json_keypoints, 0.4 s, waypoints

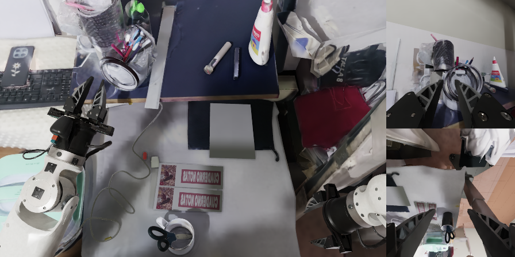R 279 -278 224, -3 37 -93, -100 -9 0, 70. L 527 220 425, 92 -30 26, -31 -95 0, 24. Camera 102 -8 1051, 46 1 -89, 3 -100 0
{"right": {"points": [282.9, -322.4, 335.3, 323.8, -274.2, 223.9, 234.6, -281.9, 223.8]}, "left": {"points": [417.2, 256.0, 393.4, 520.2, 198.7, 424.8, 534.1, 240.7, 424.8]}}

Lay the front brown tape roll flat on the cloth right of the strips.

{"right": {"points": [283.0, -322.6, 335.2, 324.0, -274.1, 223.9, 234.5, -282.0, 223.7]}, "left": {"points": [446.9, 245.1, 390.7, 549.8, 188.1, 423.3, 563.6, 230.0, 423.2]}}
